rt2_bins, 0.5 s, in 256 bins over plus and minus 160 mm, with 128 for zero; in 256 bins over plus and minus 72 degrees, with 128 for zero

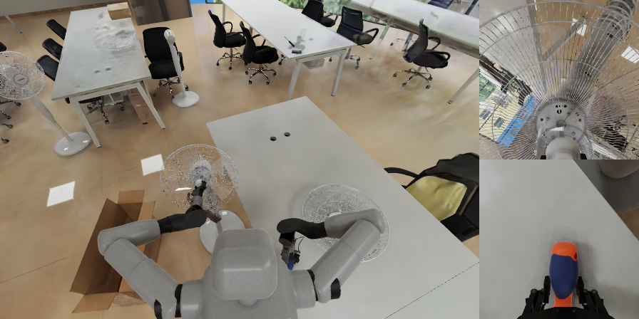R 179 -245 20, -18 -16 -97, 44 87 -22, 35. L 561 197 207, 91 2 -42, -27 79 -56, 46. Camera -107 5 1189, 65 -3 -76, -9 -100 -3

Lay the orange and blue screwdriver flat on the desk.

0 134 128 145 128 128 130 177 128 128 128 128 128 128 81
